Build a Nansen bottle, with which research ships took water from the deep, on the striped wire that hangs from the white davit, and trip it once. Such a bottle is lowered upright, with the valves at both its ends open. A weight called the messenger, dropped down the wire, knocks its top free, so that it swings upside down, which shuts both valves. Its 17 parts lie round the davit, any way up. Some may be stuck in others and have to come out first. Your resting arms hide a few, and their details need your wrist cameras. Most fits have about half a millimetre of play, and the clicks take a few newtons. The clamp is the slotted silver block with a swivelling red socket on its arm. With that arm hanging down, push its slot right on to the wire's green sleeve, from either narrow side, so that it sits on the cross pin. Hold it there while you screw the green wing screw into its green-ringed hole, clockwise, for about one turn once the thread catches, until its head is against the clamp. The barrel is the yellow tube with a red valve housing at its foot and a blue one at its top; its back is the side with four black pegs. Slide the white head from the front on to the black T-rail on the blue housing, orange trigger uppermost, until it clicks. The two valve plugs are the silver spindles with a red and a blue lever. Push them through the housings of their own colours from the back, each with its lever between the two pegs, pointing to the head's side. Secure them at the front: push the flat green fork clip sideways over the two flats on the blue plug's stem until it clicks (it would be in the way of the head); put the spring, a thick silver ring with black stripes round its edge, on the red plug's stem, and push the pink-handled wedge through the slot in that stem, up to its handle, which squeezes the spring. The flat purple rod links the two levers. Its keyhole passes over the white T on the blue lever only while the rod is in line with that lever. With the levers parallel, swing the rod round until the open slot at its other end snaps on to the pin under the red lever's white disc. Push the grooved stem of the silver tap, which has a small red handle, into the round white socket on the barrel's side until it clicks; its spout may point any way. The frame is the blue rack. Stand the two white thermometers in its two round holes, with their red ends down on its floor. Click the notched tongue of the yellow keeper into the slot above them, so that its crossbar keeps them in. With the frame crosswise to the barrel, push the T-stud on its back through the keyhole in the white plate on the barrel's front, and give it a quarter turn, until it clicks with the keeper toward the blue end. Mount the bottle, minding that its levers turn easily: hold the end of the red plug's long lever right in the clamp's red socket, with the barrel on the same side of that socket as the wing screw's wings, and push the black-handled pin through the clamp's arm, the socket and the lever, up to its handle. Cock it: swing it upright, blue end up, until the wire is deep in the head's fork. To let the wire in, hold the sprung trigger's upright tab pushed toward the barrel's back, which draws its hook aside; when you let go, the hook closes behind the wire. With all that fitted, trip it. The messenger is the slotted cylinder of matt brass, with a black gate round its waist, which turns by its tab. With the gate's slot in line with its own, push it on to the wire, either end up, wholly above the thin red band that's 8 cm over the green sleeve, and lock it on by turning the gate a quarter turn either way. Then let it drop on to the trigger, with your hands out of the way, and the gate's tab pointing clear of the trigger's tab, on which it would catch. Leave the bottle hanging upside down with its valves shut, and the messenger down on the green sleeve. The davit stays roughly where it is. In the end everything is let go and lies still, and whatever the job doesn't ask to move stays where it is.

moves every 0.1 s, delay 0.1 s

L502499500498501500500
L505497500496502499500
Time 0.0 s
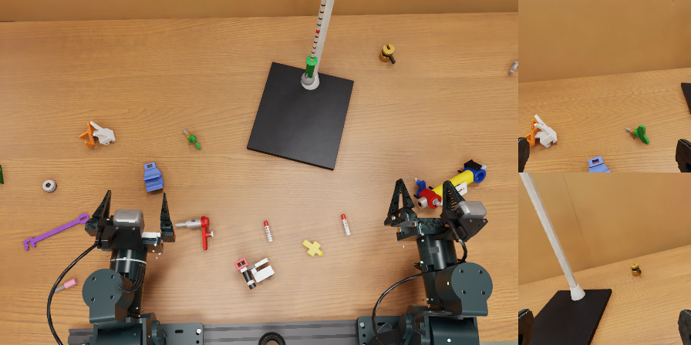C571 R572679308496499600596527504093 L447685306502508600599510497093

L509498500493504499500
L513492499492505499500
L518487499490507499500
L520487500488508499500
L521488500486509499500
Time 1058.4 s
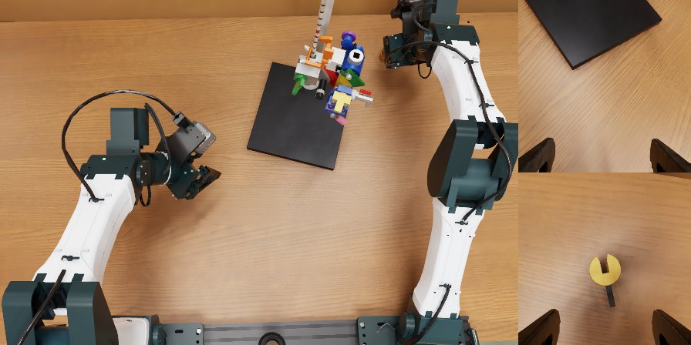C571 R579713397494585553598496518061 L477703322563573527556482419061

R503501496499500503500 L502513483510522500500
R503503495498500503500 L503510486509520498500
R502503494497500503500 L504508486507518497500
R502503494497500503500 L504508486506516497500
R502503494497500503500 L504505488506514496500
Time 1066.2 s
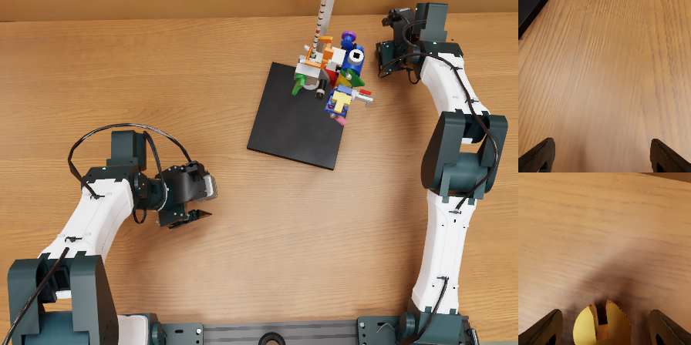C571 R578727406487579560597498524057 L476713310565575512517501401061

R500502498 L505494501500500494500
R500502498499500501460 L505494501500500494500
R500502498499500500460 L506494501500500494500
R501502499500500500465 L505494501500500494500
R501502499500500500474 L505494501500500494500
R501502499499500500474 L506494501500501494500
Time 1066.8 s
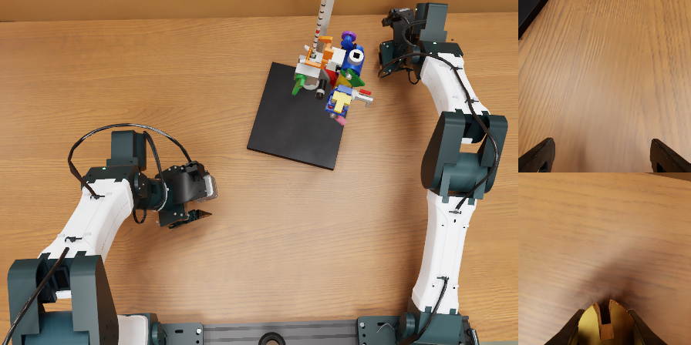C571 R578727406487579560597498524027 L476713310565575512517501401061

R501502499499500500474 L506494501500501494500
R501502499 L505494501500500494500
R501502499 L505494501500500494500
R501502499 L506494501500501494500
R501502499 L506494501500500494500
R501502499 L505494501500500494500
R501502499 L505494500500500494500
R501502499 L506494501500500494500
L505494501500501494500
L505494501500500494500
L506494501500500494500
L506494501500500494500
L505494501500500494500
L505494501500501494500
L506494501500501494500
L505494501500500494500
L505494501500500494500
L506494501500500494500
L506494501500500494500
L505494501500500494500
L505494500500500494500
L506494501500500494500
L506494501500501494500
L505494501500500494500
L505494501500500494500
L505494501500500494500
R505492493 L506494501500501494500
R510482486 L506494501500500494500
R510468475 L505495501500500494500
R512453468502500500490 L504495501500500495500
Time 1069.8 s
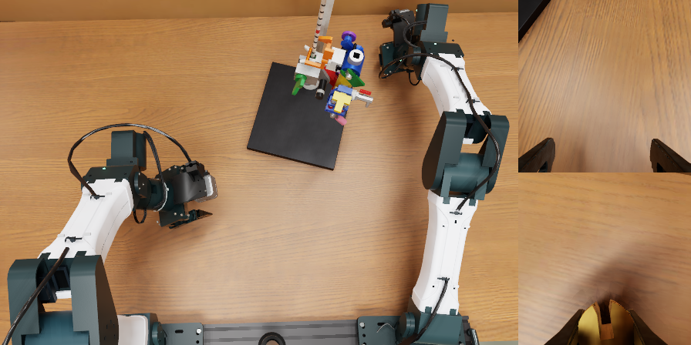C571 R578727402486581557597500524028 L476713310566574512517500401061

R513450465505500500490 L504496501500500495500
R513449466508500499490 L503496501500500496500
R510449480510500499490 L503496501499500496500
R509450481511500498490 L503496501500500496500
R508453478512499498490 L503496501500500496500
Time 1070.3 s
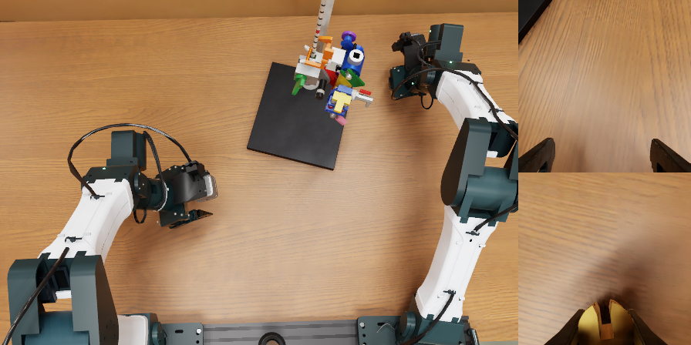C571 R581725385486584552597502523028 L476713310567574512517500401061

R508456478511499499490 L503496501500500496500
R509457477511499499490 L503496501500500496500
R509459474512499498490 L503496501500500496500
R508461472511499498490 L503496501500500496500
R506462472511499498490 L503496501500500496500
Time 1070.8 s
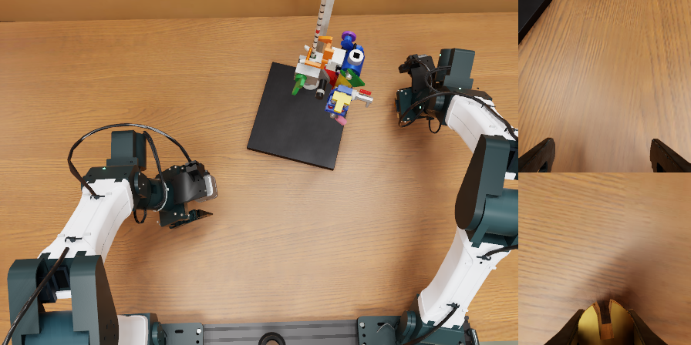C571 R583724369486584552597502523028 L476713310567574512517500401061

R505464471511499498490 L503496501500500496500
R504466468511499498490 L503497501500500496500
R504466482511499498490 L502498501
R501467482511499498490
R498469478511499498490
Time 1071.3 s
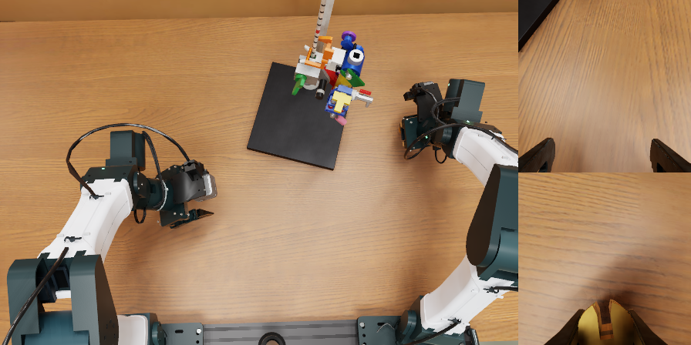C571 R583722354486584552597502524028 L477712310569571512517500401061

R496471469510499499490
R499471480510499499490
R494472482510499498490
R489475479510499498490
R483477472510499498490
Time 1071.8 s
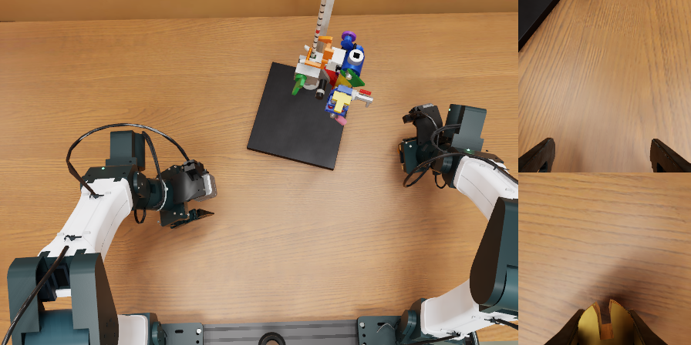C571 R580721339485584552597502524028 L477712310570571512517499401061

R485477482510499497490
R482478484509499498490
R479479482509500498490
R475481477509500499490
R481481485509501499490
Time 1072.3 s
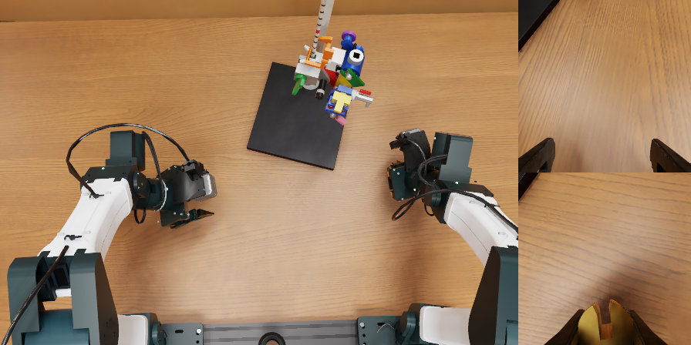C571 R571721326483584552596501529028 L477712310570571512517499401061

R480482488509502499490
R475484487509501499490
R470486483508501500490
R478485490508503500490
R477485493508504500490
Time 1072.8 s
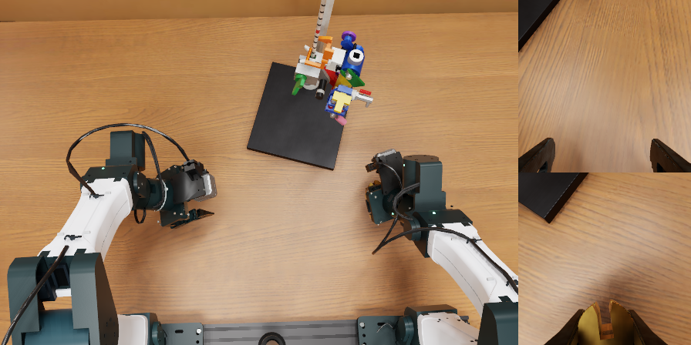C571 R559721317481583552594501534028 L477712310570571512517499401061

R472486493509503500490
R466487491509503501490
R465485498509504502490
R464481507509505503490
R462480511509505504490
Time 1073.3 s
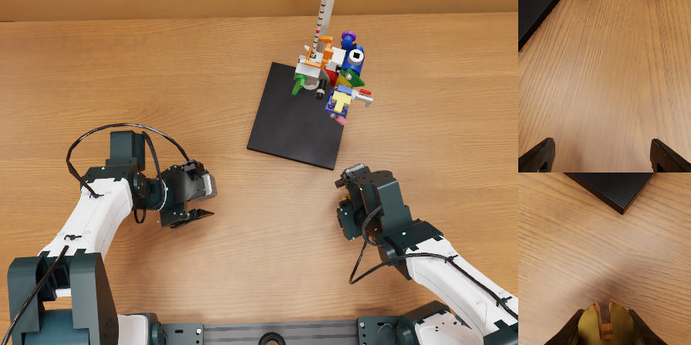C571 R544722310479584551592499539028 L477712310570571512517499401061

R469478516510506504490
R466474519511506505490
R461475519511505504490
R454476518510504505490
R463476518510504505490
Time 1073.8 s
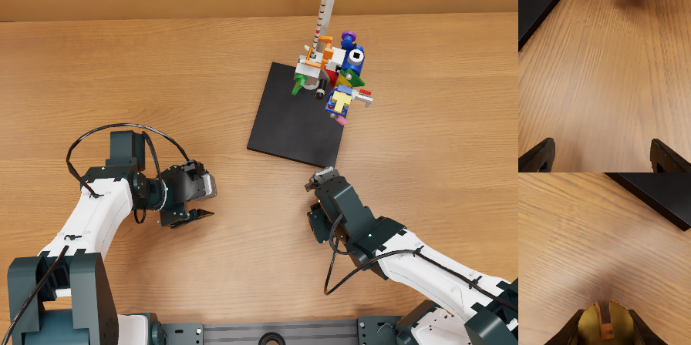C571 R529722310480584550591498541028 L477712310570571512517499401061

R464478520510505506490
R463481521510504506490
R461483520509503506490
R467482519509503506490
R473483518509504506490
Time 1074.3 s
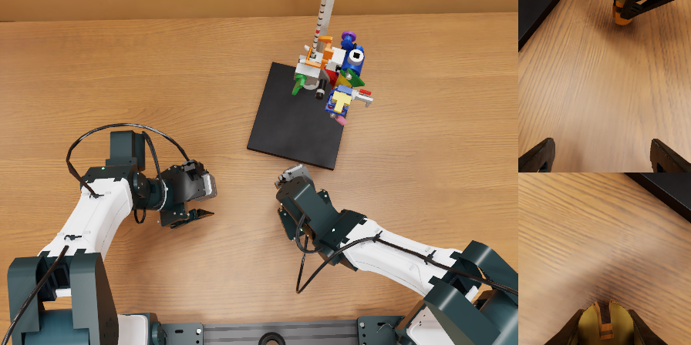C571 R517724312479584550591498541028 L477712310570571512517499401061

R478485517509504506490
R481486515509503506490
R484486515508503505490
R484484515508503505490
R486484513507502505490
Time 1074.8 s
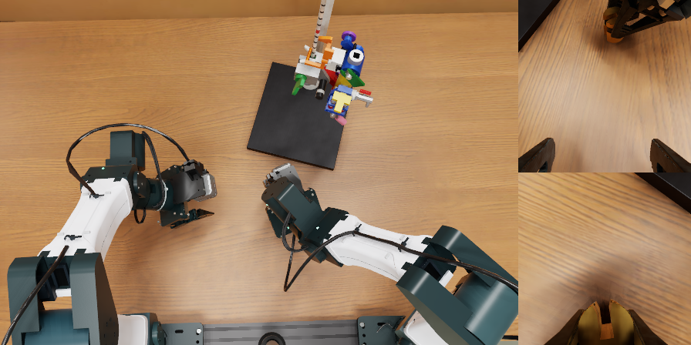C571 R513727314479583552592498540028 L477712310570571512517499401061

R488487510507502505490
R489490509506502505490
R490493507506502504490
R493492505505502503490
R494492504504501503490
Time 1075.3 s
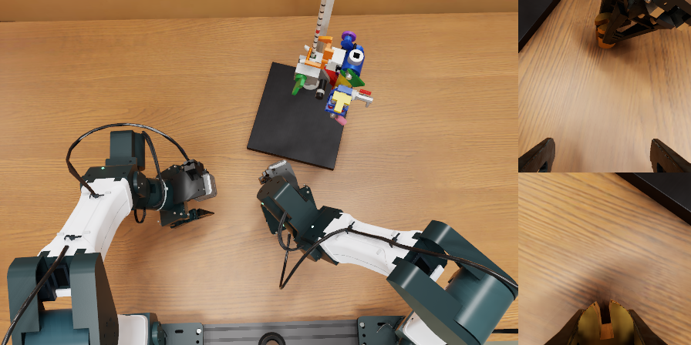C571 R511727316478581555592498539028 L477712310570571512517499401061

R495492503503501503490
R495492503503501502490
R496492503503501502490
R495492503503501502490
R496492502503501503490
R496492502503501502490
R496492502503501502490
R496492502503501502490
R496492502503501502490
R496492502503501502490
R496492502503501503490
R497492503502501502490
